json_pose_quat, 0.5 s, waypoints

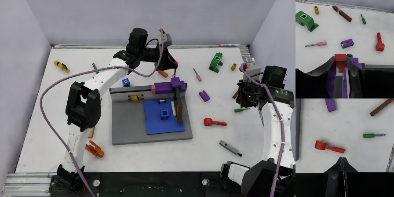R 280 -353 203, 63 14 -76, 20 -98 -1, 0. L 441 -106 232, 5 -98 -20, -99 -7 8, 17. Camera -168 9 954, 52 0 -86, -1 -100 0
{"right": {"position": [0.280, -0.353, 0.203], "rotation": [0.041, -0.934, -0.091, -0.342], "gripper": 0.000}, "left": {"position": [0.441, -0.106, 0.232], "rotation": [0.451, 0.584, -0.511, 0.441], "gripper": 0.017}}

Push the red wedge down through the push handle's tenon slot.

{"right": {"rotation": [0.041, -0.934, -0.091, -0.344]}, "left": {"position": [0.442, -0.109, 0.221], "rotation": [0.447, 0.584, -0.509, 0.448], "gripper": 0.000}}
